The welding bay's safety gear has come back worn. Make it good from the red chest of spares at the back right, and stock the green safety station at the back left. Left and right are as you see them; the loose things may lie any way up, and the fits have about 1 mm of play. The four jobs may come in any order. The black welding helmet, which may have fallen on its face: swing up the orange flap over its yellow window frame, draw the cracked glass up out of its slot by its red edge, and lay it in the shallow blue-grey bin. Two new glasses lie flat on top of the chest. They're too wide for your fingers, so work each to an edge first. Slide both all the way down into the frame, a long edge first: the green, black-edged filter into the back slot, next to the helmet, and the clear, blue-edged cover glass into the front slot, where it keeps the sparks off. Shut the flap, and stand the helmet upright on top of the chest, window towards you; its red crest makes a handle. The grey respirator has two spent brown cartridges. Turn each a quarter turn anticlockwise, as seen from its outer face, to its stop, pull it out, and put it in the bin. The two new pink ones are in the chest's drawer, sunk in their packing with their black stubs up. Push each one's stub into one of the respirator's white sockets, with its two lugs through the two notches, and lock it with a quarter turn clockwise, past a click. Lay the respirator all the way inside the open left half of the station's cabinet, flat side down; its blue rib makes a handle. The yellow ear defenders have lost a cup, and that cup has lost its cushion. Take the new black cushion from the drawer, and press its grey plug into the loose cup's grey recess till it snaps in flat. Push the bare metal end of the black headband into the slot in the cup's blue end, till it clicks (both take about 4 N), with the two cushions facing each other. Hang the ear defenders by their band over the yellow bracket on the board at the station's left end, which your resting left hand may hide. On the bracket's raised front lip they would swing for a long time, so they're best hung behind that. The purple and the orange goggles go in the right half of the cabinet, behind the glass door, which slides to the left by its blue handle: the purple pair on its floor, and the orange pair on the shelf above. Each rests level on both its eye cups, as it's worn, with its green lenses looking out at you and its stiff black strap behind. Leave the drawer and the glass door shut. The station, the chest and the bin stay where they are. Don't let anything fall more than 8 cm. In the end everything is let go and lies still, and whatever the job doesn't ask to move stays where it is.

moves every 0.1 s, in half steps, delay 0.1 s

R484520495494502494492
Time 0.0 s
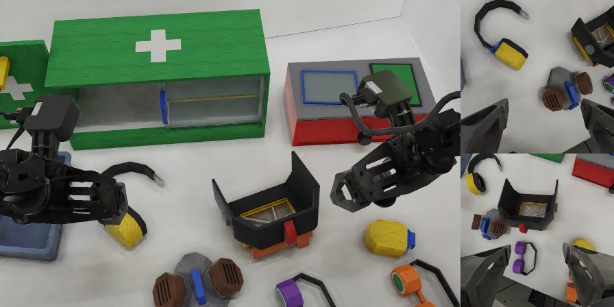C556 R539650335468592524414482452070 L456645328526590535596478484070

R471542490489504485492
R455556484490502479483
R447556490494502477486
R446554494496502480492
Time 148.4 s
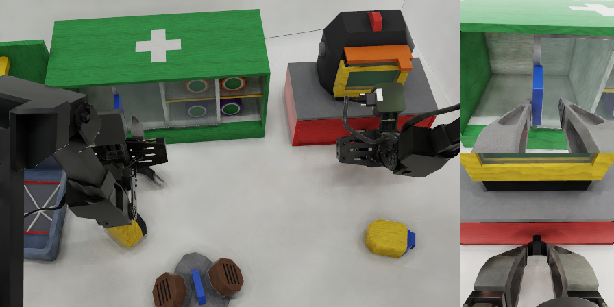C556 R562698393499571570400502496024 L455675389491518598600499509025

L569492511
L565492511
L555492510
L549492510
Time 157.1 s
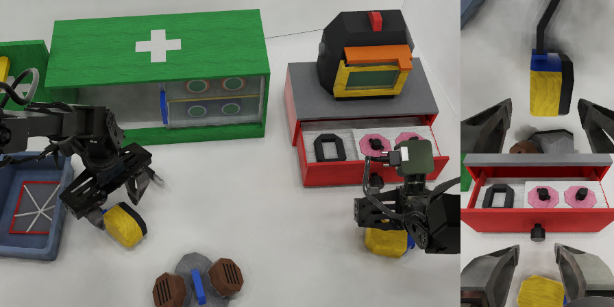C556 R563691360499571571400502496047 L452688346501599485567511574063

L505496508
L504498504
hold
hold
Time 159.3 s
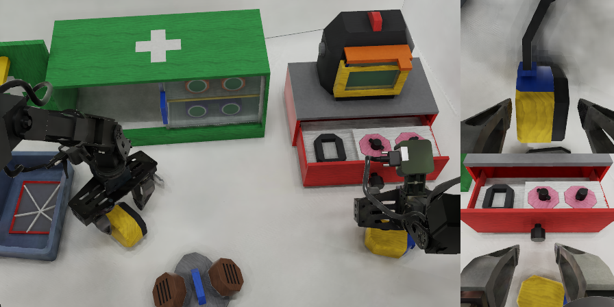C556 R563691360499570571400502496047 L453696347500599486567510573063

L500502494500500500460
L500500498500500500460
L500500500500500500460
L500500500500500500460
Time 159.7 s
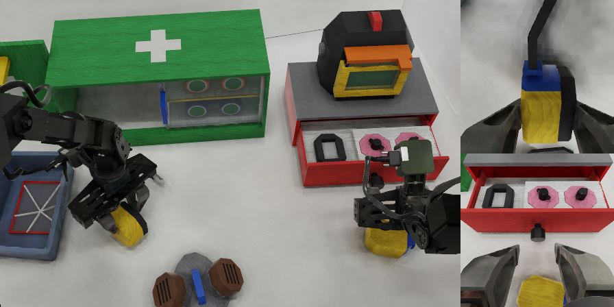C556 R563691360499571571400502496047 L453697346500599486567510573042

L500500500500500500460
L500500500500500500460
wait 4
L500482500
L500464500
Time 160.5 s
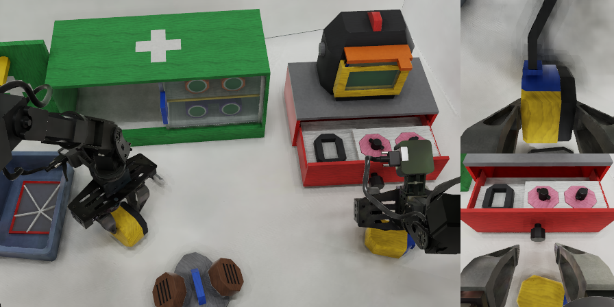C556 R563691360499571571400502496047 L453696346500599486567511573042

L510454505502518498490
L517456509504536498490
L533468517504562498490
L544476526506580498490
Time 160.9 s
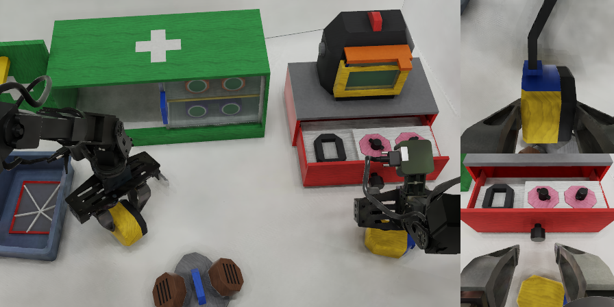C556 R563691360499571571400502496047 L455691345498599484580511559042

L552480530508590499490
L552484532506592498490
L550486530504592500490
L548490528504592502490
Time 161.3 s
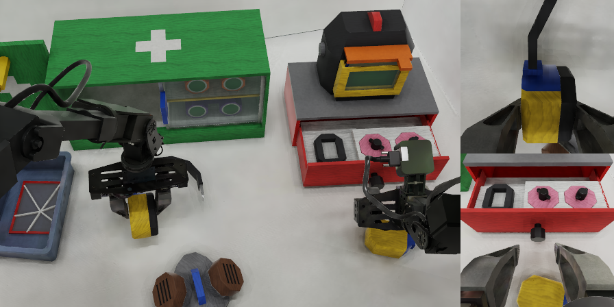C556 R563691360499571571400502496047 L463689348492599489599509505042

L542506525504574502490
L536522523504556500490
L520536522504530498490
L510544521504512498490
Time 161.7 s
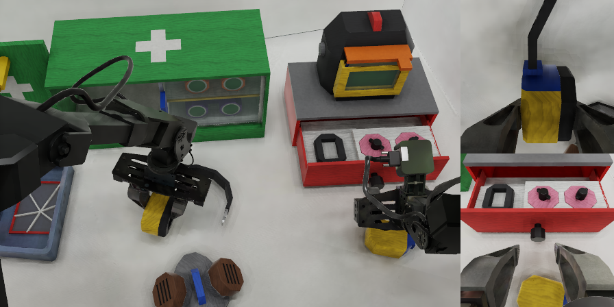C556 R563691360499571571400502496047 L469693350487599493594510468042

L507528519
L505510516
L507498519
L505498516
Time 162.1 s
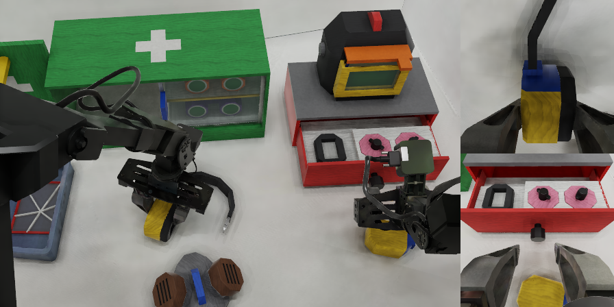C556 R563691360499571571400502496047 L469696350487599493594510467042

L505498516
L507498519
L505498516504500498521
L505498512504500498521
L503498510502500498518
L502498506
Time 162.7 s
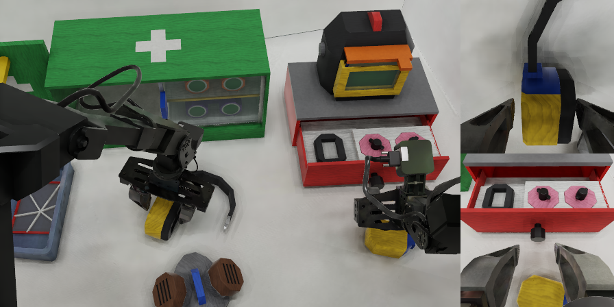C556 R563691360499571571400502496047 L470697351488599494594510467061

L500498504
hold
hold
hold
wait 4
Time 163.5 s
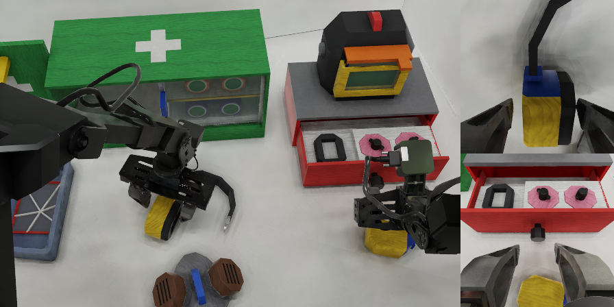C556 R563691360499571571400502496047 L470696352488599494594510467061

R501492486486480495506 L502478502
R504484472475460492506 L508456503
R511480465470444478508 L510444505
R511482463471432464506 L511440507
R505494460465416457508 L510460505
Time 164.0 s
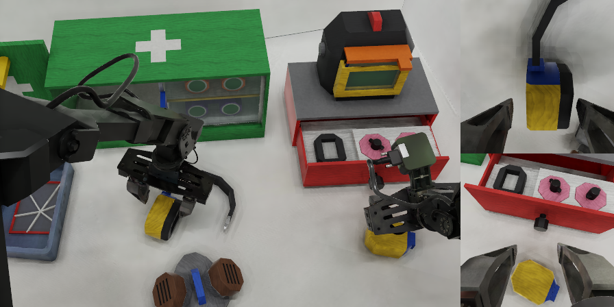C556 R565689351489583555408513463057 L470690352487599493594510467061

R505502466459408455506 L510478505
R510510477461420463506 L510486505
R505510484464440477500 L510488503
R503514488464446479505 L510488503
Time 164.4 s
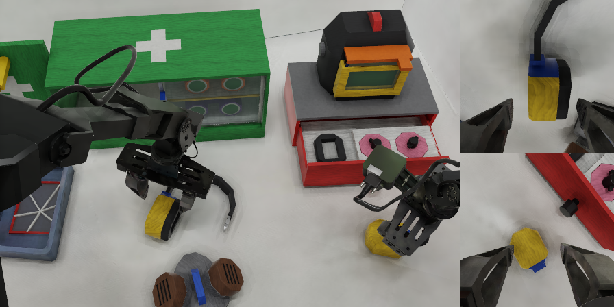C556 R567692343490596527444517419064 L470688352487599492594510468061

R503516486462438475500 L510488503
R503512492468446477500 L508492503
R500508496477456480500 L504496502
R500502504489476489500
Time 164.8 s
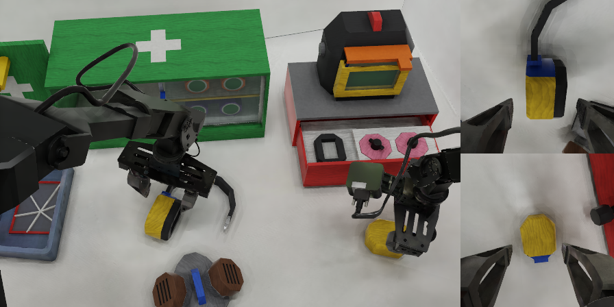C556 R569694339500600504474504403067 L471687352488599494594510467061

R497498510496490496500
R497496512
R495496512
R497496514
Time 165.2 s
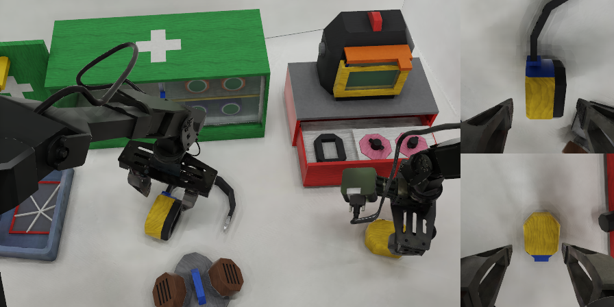C556 R569695338502600502479502402067 L471687353488599494594510467061

R497496514
R497496508
R498496506
R500498504
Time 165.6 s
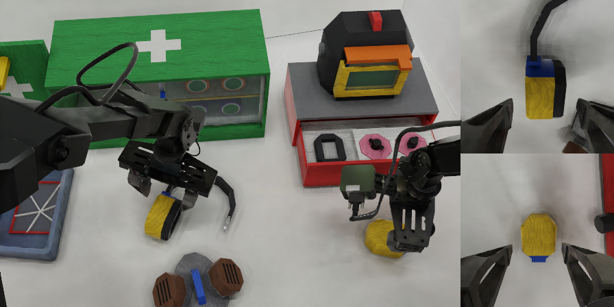C556 R569694340501600502479502402067 L471687353488599494594510467061

hold
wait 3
R500518500
R500532502
R502538500
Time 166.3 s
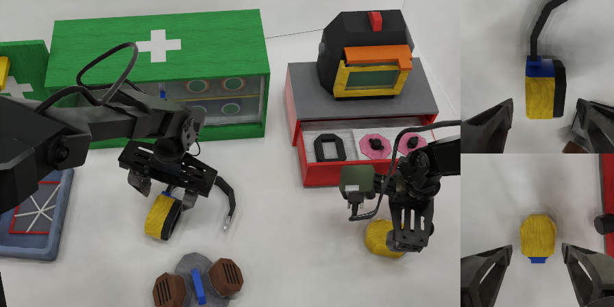C556 R569697340501600502479503402067 L471687353488599494594510467061

R502530500
R502526496
R504522496
R504520496
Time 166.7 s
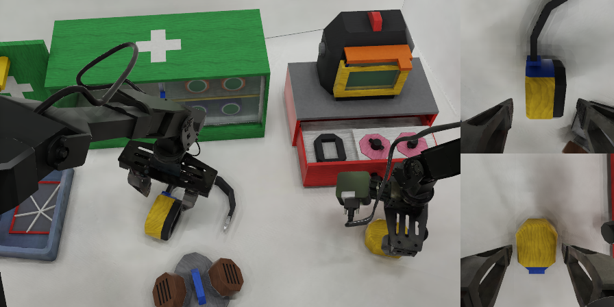C556 R568701340501600503480503402067 L471687353488599494594510467061

R504518496
R504518496
R504518496
R504516496
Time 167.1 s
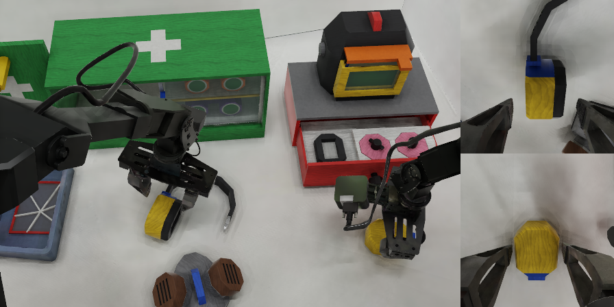C556 R568704340501600503480503402067 L471687353488599494594510467061

R504510496
R504506496
R504502496
R504502496
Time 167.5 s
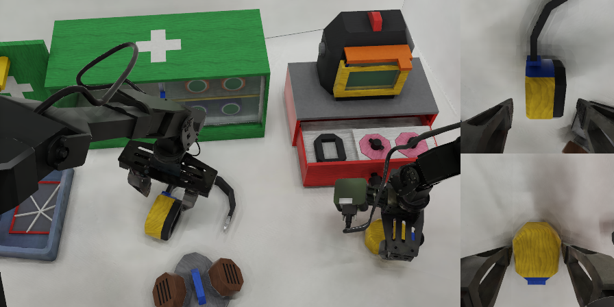C556 R569705340501600503480503402067 L471687353488599494594510467061

R504502494
R504502496
R502500496500502500460
R502502496500502500460
R502502494500502500460
R502502494500500500460
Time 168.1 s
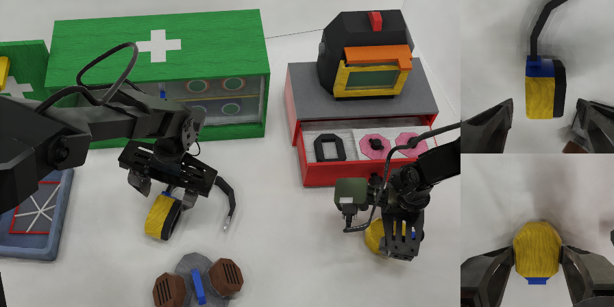C556 R569705341501600503479503402056 L471687353488599494594510467061

R502500496500500500460
R502502496
hold
R502502496
R502502496
R502502496
R502502496
hold
R502502496
R502502496
R502502496
R502502494
R502502496
R502502496
hold
R502482494 L521484508512496497500
R504462494 L543466515522494496500
R518450481504506500490 L565462519529494492500
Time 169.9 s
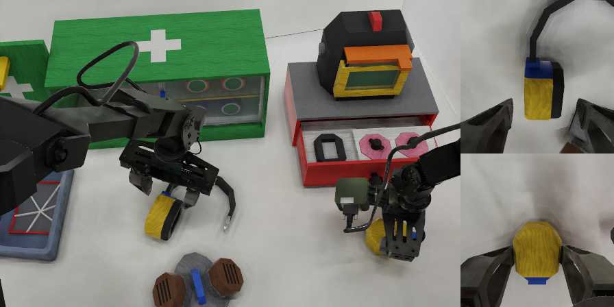C556 R569703340501600503479503402056 L474684354489599500595510470061

R530450472510512503490 L575468520527494490500
R539452465512514503490 L576472524527492488500
R526466474508512503490 L553480520519496491500
R520474479508508503490 L556486522517496491500
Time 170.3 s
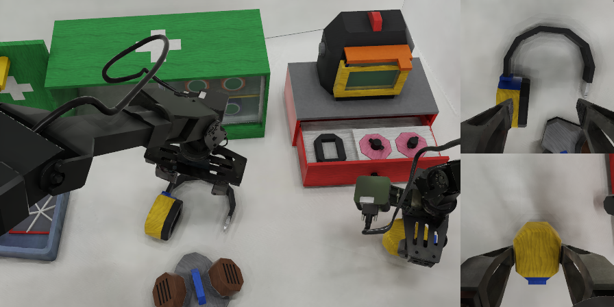C556 R575695335500600509472508404056 L486680357495599514596509475061

R518478481508508503490 L566488527519494489500
R520476481510510503490 L580490530521492488500
R515484487508506501490 L563500517513496491500
R507492491 L559504517511496491505
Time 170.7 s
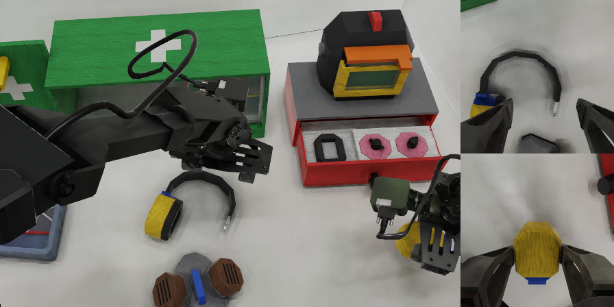C556 R578691333500599514467513406056 L498677361501597524598504480061

R502498496 L564502523513492487505
L578498528515490485500
L563500519511496489500
L561502519511494489500
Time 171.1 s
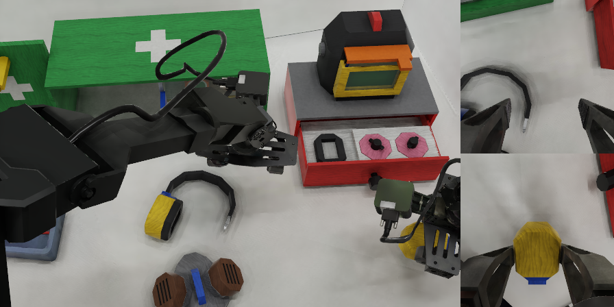C556 R578691332500599514467513406056 L509676365507595532599497486065

L566500523511490485500
L578500526514490481500
L563500517509496487500
L565500519509496485500
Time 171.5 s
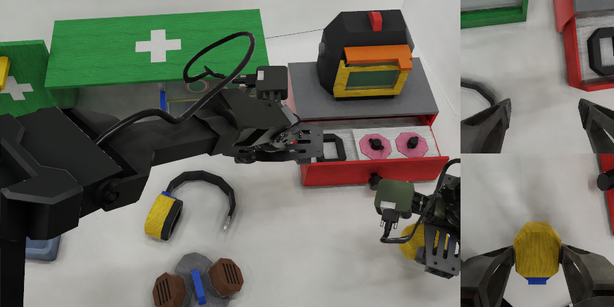C556 R578691332500599514467513406056 L520675368515591539599488492065

L568500523509492483500
L578498526512490479500
L563498517507494485500
L557508517505494486500
